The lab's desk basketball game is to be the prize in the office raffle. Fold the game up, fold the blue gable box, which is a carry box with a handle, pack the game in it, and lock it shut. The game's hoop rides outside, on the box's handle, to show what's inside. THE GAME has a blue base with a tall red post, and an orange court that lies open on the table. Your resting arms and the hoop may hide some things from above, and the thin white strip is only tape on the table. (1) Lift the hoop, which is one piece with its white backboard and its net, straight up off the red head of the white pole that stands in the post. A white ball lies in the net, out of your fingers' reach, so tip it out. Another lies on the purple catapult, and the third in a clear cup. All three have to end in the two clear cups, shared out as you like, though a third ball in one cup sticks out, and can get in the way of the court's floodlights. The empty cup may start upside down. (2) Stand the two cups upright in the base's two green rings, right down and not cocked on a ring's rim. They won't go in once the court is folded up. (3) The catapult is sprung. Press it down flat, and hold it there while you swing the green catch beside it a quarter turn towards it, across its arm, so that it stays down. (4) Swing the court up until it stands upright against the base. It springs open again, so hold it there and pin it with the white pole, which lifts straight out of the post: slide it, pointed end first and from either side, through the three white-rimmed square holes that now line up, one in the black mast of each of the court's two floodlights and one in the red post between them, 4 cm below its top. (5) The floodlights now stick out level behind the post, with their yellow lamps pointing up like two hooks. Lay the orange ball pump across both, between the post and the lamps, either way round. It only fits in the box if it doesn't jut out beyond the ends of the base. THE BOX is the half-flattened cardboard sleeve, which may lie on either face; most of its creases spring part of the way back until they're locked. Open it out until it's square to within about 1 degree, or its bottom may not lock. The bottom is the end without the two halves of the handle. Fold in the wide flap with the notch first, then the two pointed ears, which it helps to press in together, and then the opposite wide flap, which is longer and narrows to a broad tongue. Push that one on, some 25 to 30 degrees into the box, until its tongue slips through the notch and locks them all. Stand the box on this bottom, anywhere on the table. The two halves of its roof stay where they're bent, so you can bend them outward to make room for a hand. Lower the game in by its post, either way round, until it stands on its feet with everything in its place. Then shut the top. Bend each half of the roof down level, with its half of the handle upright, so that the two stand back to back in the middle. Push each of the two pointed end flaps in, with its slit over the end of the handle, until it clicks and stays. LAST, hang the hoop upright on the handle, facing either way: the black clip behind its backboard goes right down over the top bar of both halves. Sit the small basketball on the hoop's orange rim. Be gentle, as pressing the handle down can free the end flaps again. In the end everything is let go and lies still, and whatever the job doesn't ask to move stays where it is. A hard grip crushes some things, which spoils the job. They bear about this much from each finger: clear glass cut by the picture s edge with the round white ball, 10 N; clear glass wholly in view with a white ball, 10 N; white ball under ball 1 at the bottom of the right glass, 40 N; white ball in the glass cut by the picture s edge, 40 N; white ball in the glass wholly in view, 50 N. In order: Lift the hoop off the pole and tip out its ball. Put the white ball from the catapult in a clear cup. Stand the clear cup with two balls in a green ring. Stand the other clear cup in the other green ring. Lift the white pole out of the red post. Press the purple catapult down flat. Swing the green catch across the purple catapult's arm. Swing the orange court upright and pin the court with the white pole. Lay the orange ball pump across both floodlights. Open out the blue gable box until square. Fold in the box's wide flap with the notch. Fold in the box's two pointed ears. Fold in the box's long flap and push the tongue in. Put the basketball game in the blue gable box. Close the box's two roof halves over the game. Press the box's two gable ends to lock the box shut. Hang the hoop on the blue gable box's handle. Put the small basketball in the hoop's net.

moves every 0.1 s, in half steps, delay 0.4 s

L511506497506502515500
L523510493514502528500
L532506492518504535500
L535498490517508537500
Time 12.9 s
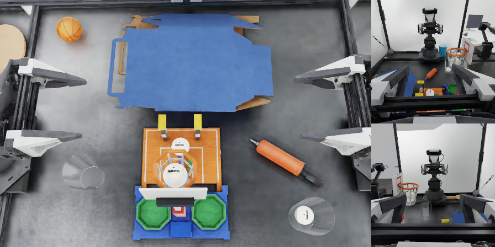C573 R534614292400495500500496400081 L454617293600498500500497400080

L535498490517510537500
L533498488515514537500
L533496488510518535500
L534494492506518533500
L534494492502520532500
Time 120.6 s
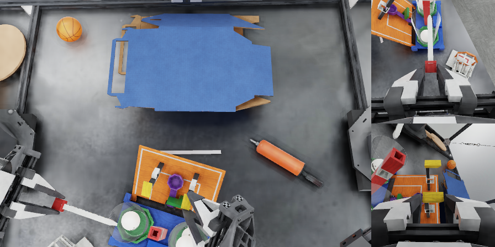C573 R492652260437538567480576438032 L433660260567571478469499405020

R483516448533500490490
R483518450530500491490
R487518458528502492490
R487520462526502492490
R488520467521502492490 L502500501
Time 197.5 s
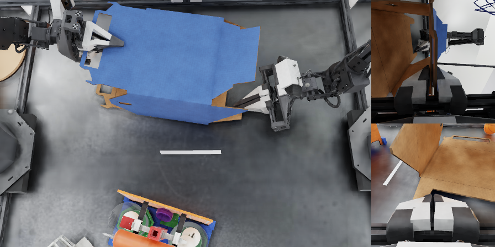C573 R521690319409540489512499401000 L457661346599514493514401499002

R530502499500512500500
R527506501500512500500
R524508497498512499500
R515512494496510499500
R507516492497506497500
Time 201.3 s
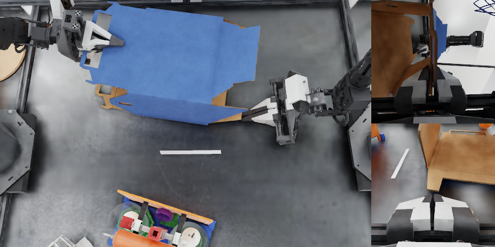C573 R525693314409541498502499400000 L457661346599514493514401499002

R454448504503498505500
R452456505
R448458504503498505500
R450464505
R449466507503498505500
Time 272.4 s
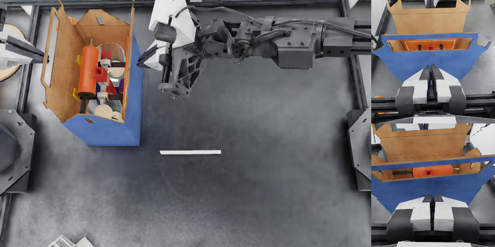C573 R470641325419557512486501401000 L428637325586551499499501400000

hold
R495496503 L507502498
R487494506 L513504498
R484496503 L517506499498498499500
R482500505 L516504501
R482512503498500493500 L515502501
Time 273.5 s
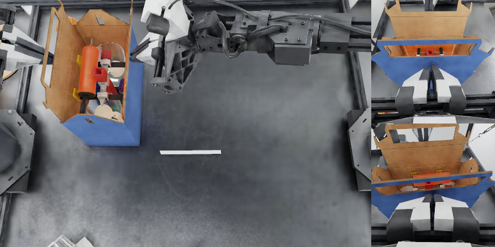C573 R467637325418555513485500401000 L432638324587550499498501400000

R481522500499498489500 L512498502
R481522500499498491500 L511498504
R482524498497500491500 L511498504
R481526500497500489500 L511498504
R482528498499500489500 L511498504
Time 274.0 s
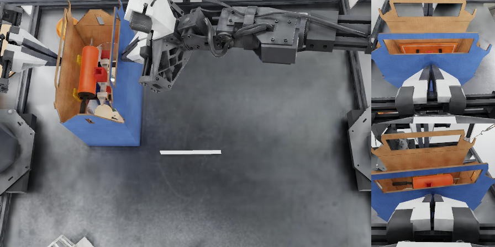C573 R463637325420559512485501401000 L435639324586551498498499400000

R483528501499500489500 L511500504
R484530499499498491500 L511502504499498502500
R484526499499498491500 L511504504
R485528499499500491500 L512502502
R487530500499500491500 L510502503
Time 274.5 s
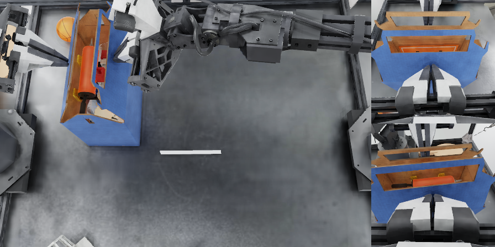C573 R459637325423563512485500401000 L437639324586551498498499400000

R490528499499500491500 L510502503
R489528501499500491500 L510504503
R490528499499500491500 L508506501
R492528499499500491500 L508506501
R492530499499500491500 L506508500
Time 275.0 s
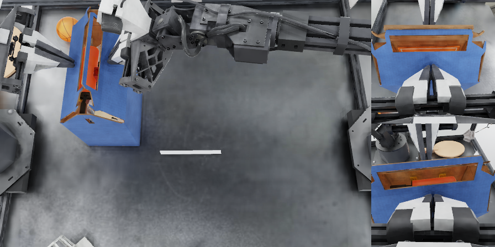C573 R457639325425565511486500401000 L439641324586552498498499400000

R494532500499500491500 L508508501501500503500
R492532499498498493500 L506508500
R494528500497500495500 L506508500
R496530501 L504510501
R496532501 L504512501
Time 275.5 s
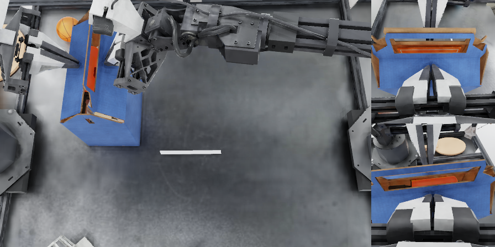C573 R455641325427568511485501401000 L441642324586552498499499400000

R494534500 L504512501
R494530500 L504512499
R496530501 L504512499
R497532501 L504512501
R497534501 L502512501
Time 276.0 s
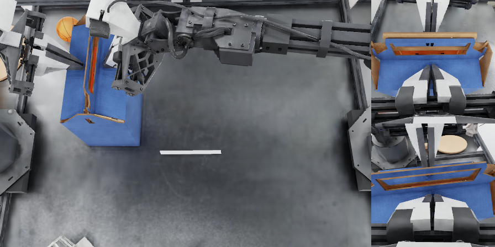C573 R453643325428569511486500401000 L443644324585552498499499400000

R497534501 L502512501
R499534502 L502510501501500503500
R500532500 L500508500
R502530501 L498506499
R502528501500498494500
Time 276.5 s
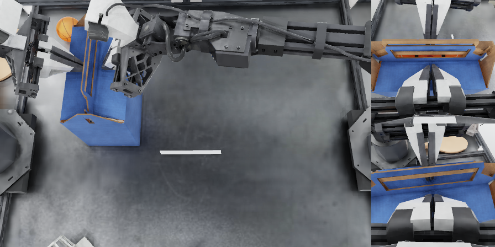C573 R453645325428568511485500401000 L443646324585552498499499400000

R502526501
R502528501500500494500 L498504499
R504526501
R504522499
R503514499
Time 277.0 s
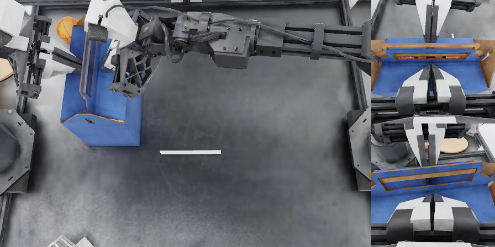C573 R452646326428568511486500401000 L444647324585553498499499400000

R503512499
R503508499
R502506501
R501504498
R503506499
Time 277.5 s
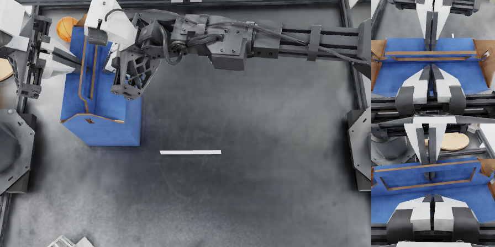C573 R452648325429570511486501401000 L444647324585553499499499400000

R503506499
R502504501
R502504501
R502504501
R501504498
R502504501
R501506498
hold
L485488499
L473476499
L479458501
L494442506
L513440506
L523450507502498494500
L528460505502500494500
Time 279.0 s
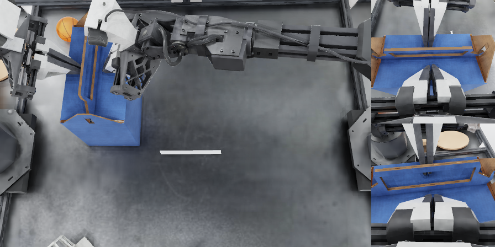C573 R452648325429570511486501401000 L441647324584555498498499400000

L527466507502500492500
L521470507502498492500
L520472509502498494500
L523472507500498494500
L519472506500498494500
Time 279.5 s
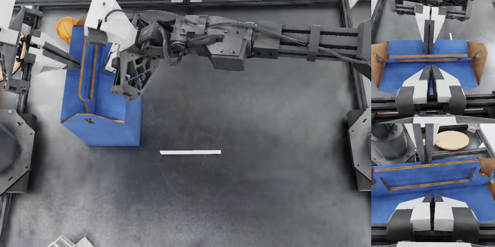C573 R452648325429570511486501401000 L442642323583556497498499400000

L518472508500498494500
L519474506500498494500
L517474506500498494500
L513474506500498494500
L510474508500498494500
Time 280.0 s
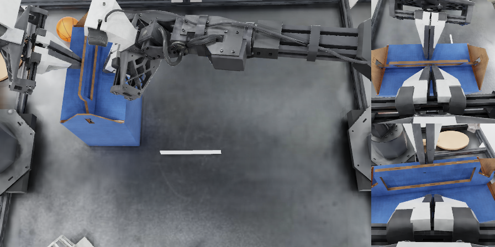C573 R452648325429570511486501401000 L444641324583556498498499400000

L510474508501498492500
L511476506500498494500
L510476508500498494500
L507480504
L503488503
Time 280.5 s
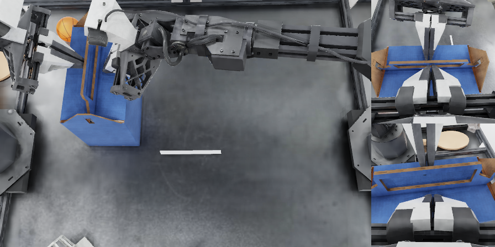C573 R452648325429570511486501401000 L445641324583556498498499400000

L502494501
L502496501
hold
hold
hold
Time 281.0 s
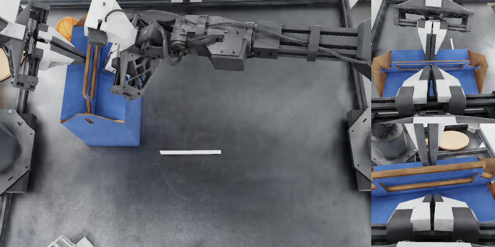C573 R452648325429570511486501401000 L446638324584554498498499400000

hold
L489506501
L479512501
R500504500 L477526499
L482536498
L489540494
L493530496
L495530496
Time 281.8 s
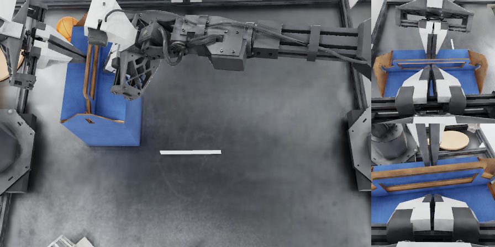C573 R452648325429570511486501401000 L445638325585553499499500400000

L492530498
L493532496
L495530496
L497530497
L497526495
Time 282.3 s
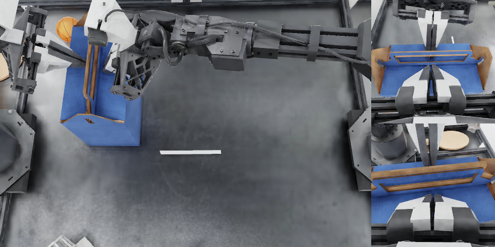C573 R452648325429570511486501401000 L444642325585553499498500400000

L497524495
L496520494
L496516492
L496516492
L494518492
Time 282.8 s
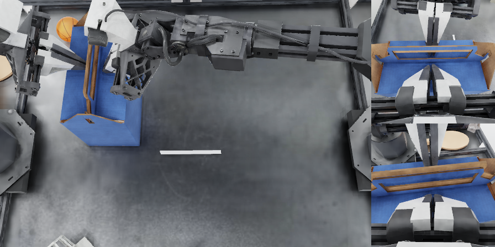C573 R452648325429570511486501401000 L444645325585553499499500400000

L496516492
L496514492
L497510497
L499504497
hold
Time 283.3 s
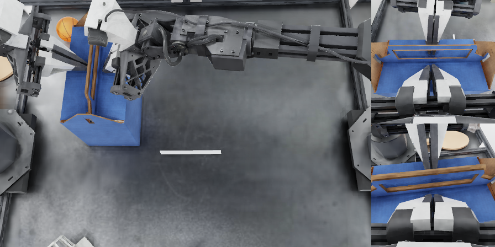C573 R452648325429570511486501401000 L444647325585553499499500400000

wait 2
L499504497
hold
R523486499 L477486501
R545470498 L455472502
R553462473498502499500 L448464529500494500500
R547456452498502499500 L455460555502488501500
R529456451 L472462554503490499500
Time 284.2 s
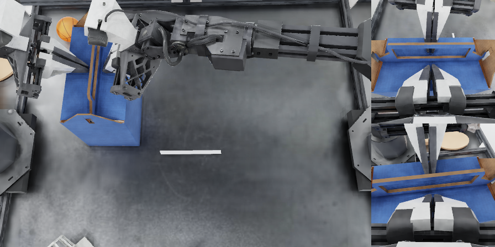C573 R453648325429570511486501401000 L443647324585553498498499400000

R519450435501500503500 L479466563502490501500
R514446427 L485468573502488501500
R514440420502502507500 L483468585503486503500
R507444446502500507500 L488472563504490501500
R502450444502500507500 L496476564504490499500
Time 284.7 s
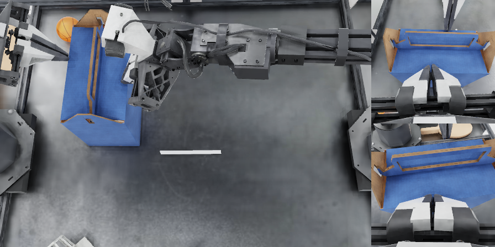C573 R463648317434575510484499401000 L434644331583556501502497400000

R497454440500502506500 L503478573503490499500
R494450435502502507500 L505476582504490499500
R473452434501498509500 L519482569504492499500
R459456451501498511500 L530486556504494499500
R453468470501500511500 L539488542
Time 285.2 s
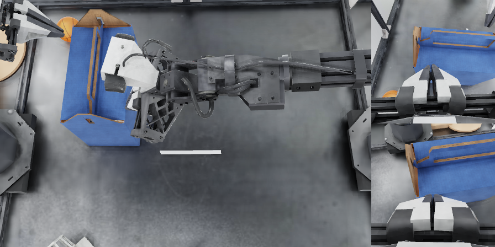C573 R465647303437577512481500402000 L432642344581558505509497400000

R459476482501500509500 L537484533504498495500
R472476489501500509500 L524482523504498495500
R471472493499500508500 L522480516504498495500
R471470499499500508500 L523480512506498496500
R470474501499500508500 L525478508506498496500
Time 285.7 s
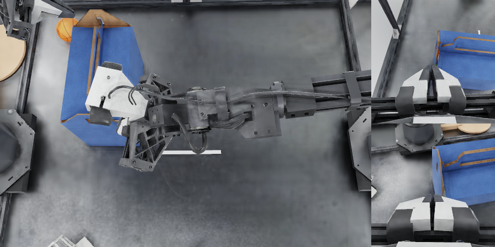C573 R460645293437577512481500402000 L436643354580560507511497401000

R470472503499500508500 L525478508504498495500
R472472503499500508500 L522478509504496495500
R471472505501498509500 L522478509504498495500
R473470506501498509500 L523478507504498495500
R479468506501500509500 L516478509506498496500
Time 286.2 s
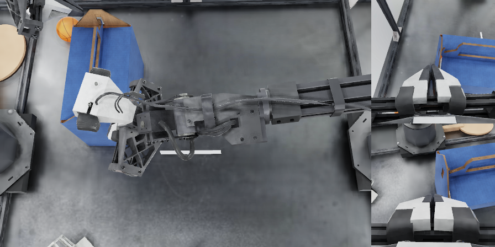C573 R457646291437577512481500402000 L440644355580560507511497401000

R485466506501500509500 L511474510506498496500
R487466506499500508500 L507474511504496495500
R487466506499500508500 L508474509504498495500
R489468507501500509500 L508476509504498495500
R489466507501500509500 L508476509504498495500
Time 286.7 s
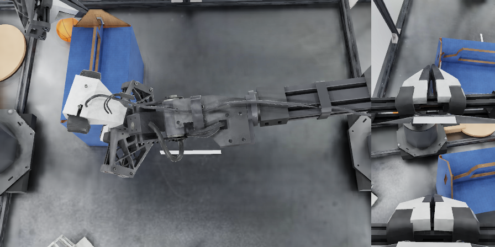C573 R454647291437577512482500402000 L443645355580560507511497401000

R492472506499500508500 L504482506
R494478504500500506500 L503486505
R497484503 L501490503
R499484504 L499492502
R501486504 L500496500
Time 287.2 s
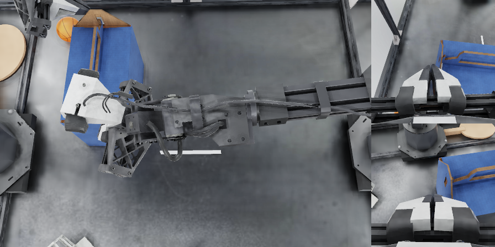C573 R453645291436576512482500402000 L443643356580559508512498401000

R501490504 L500496500
R501492503
R502494501
R500494500
hold
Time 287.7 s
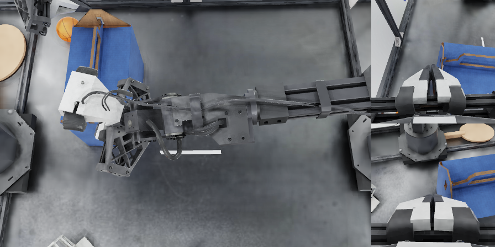C573 R452644291435575512482500402000 L444642356581558509512498401000

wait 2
R501500511 L501500492
R501496523 L500498487
R501498528500502500500 L502500480
R503498528 L501506479
R502498520 L501510479
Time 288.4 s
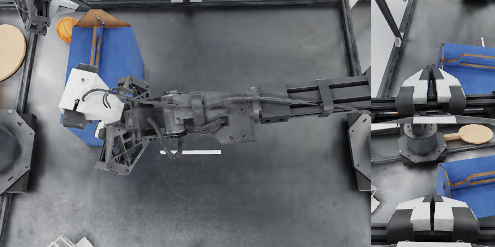C573 R452643292434574512482500402000 L444641356581558509512499401000

R502502513 L500510481
R501502511 L499510483
R503502511 L497512482
R503502511 L497512482
R501502511 L497514482
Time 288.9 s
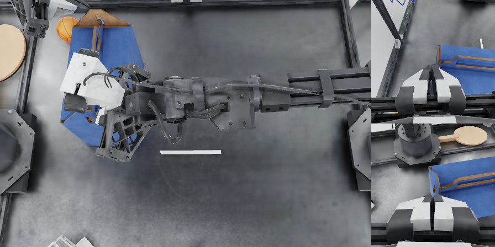C573 R452641297434574513481500402000 L444640354582557510513500401000

R502506513 L499514483
R502506513 L500516481
R502508513 L498516480
R504512514 L499514483
R504512514 L499514485
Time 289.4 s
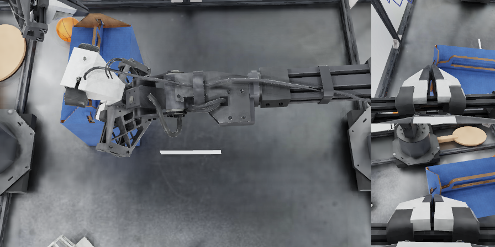C573 R452641299434574512481499402000 L444639352582557510513500401000

R505512510 L499516485
R504512506 L498516487
R505512504 L499516491
R504510501 L500514494
R503508499 L499512496
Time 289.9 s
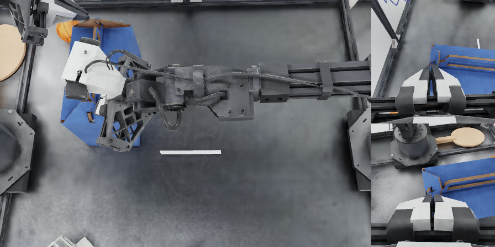C573 R452641301433573512481499402000 L444640350582557511513500401000

R504508493 L501512498
R503504490 L498508506
R503506490 L499510504
R502508492 L499510504
R502506488 L499506510
R501504484 L499506515
R501506477 L500506519
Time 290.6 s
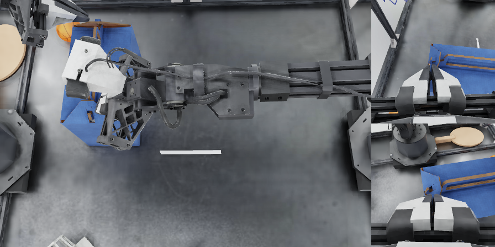C573 R452641301433574513481500402000 L444640349581557510513500401000

R501504473 L499504521
R501502471 L499504523
R499504470 L499506523
R500506475 L498506520
R500504475 L498506520
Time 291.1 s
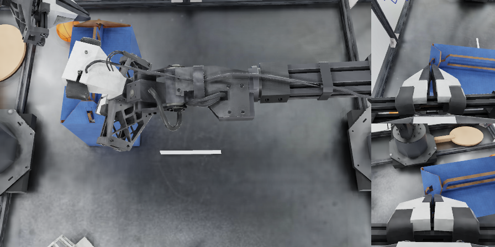C573 R453641301434574513480500402000 L444641350581557509512499401000

R501504473 L498504520
R501504473 L497504522
R499506470 L498504520
R499504477 L499504516
R499506483 L498504512
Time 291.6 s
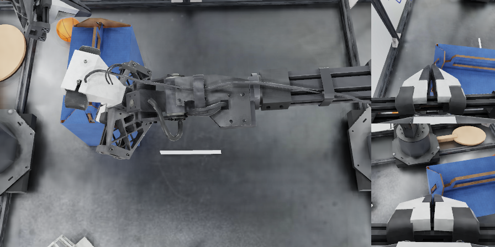C573 R453641297434574513480500402000 L444641353581558509512498401000

R498504487 L499502508
R497504489 L498502508
R497504489 L498502508
R497504489 L498502508
R499506489 L500502506
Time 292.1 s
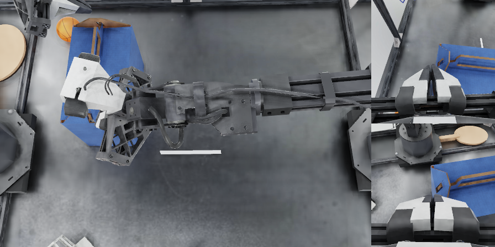C573 R453641295434574513480500402000 L444641355581558509512498401000

R499508491
R498506493
R498506499
R499506502
R499508502
R499508502
R500508500
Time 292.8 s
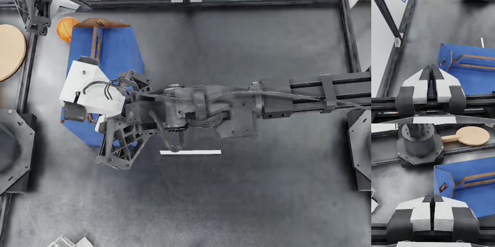C573 R453641294433574513481500402000 L444641356581558509512498401000

R501504503
hold
R501504503
hold
R501504503
hold
R528490497 L497496501
R557482493 L496490501
R558462492 L496490499
R561450488 L489464501
R566458490 L483436501
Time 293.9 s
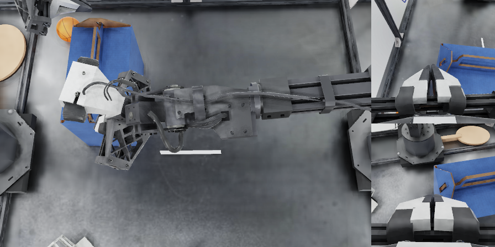C573 R454643294435575513481500402000 L444641356581558509512498401000

R565462494 L480428502
R571470502 L480428489501500503514
R578478507 L481434475498502506507
R570484510 L484440472500502506500
R572488517 L488462452496502511508
